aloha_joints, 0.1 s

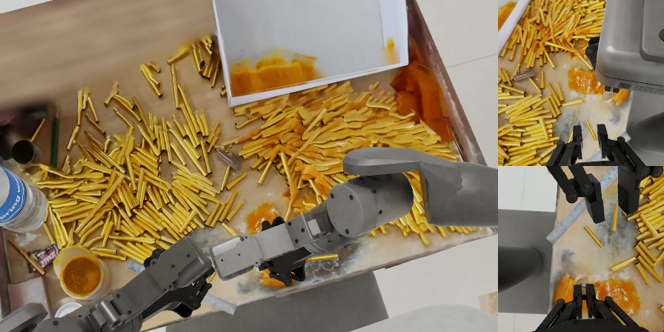R joints 41 40 -83 -116 18 51 30, 219 17 65, -4 47 -88, 99 10 0, 5. L joints -75 77 127 -133 -48 13 -1, 233 98 115, 25 -66 -71, -94 -35 0, 18. Camera 152 57 993, 21 -6 -98, -28 -96 0
[-1.315, 1.343, 2.213, -2.316, -0.838, 0.228, -0.014, 0.25, 0.716, 0.702, -1.457, -2.023, 0.309, 0.893, 0.531, 0.07]

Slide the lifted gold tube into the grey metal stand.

[-1.315, 1.343, 2.213, -2.316, -0.838, 0.228, -0.014, 0.25, 0.717, 0.704, -1.457, -2.020, 0.315, 0.884, 0.533, 0.24]
